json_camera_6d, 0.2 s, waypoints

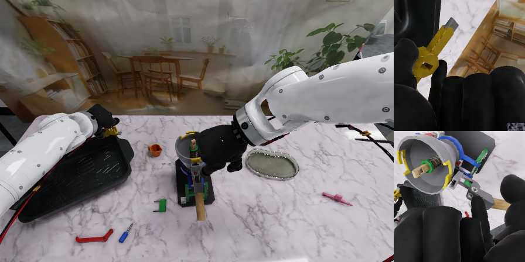R 58 91 527, 22 67 71, 97 -7 -24, 31, tips -20 -127 187, -4 -172 196, -24 -135 99, -2 -129 88, 10 -129 84. L -355 2 810, -15 61 78, 14 -77 62, 28, tips -15 136 198, -2 168 189, -23 135 90, -9 132 79, 7 126 76. Camera 705, 1 -68 -73
{"right": {"position": [0.058, 0.091, 0.527], "rotation": [0.113, -0.736, 0.667, 0.969, -0.065, -0.237], "gripper": 0.031, "thumb": [-0.020, -0.127, 0.187], "index": [-0.004, -0.172, 0.196], "middle": [-0.024, -0.135, 0.099], "ring": [-0.002, -0.129, 0.088], "little": [0.010, -0.129, 0.084]}, "left": {"position": [-0.355, 0.002, 0.810], "rotation": [-0.978, -0.204, -0.035, 0.138, -0.770, 0.623], "gripper": 0.028, "thumb": [-0.015, 0.136, 0.198], "index": [-0.002, 0.168, 0.189], "middle": [-0.023, 0.135, 0.090], "ring": [-0.009, 0.132, 0.079], "little": [0.007, 0.126, 0.076]}}

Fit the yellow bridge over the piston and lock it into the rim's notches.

{"right": {"position": [0.058, 0.091, 0.527], "rotation": [0.114, -0.736, 0.668, 0.969, -0.065, -0.237], "gripper": 0.034, "thumb": [-0.020, -0.128, 0.187], "index": [-0.004, -0.171, 0.196], "middle": [-0.024, -0.135, 0.099], "ring": [-0.002, -0.129, 0.088], "little": [0.010, -0.129, 0.084]}, "left": {"position": [-0.324, -0.002, 0.785], "rotation": [-0.962, -0.272, 0.018, 0.224, -0.752, 0.620], "gripper": 0.014, "thumb": [-0.015, 0.136, 0.198], "index": [-0.002, 0.168, 0.189], "middle": [-0.023, 0.135, 0.090], "ring": [-0.009, 0.132, 0.079], "little": [0.007, 0.126, 0.076]}}
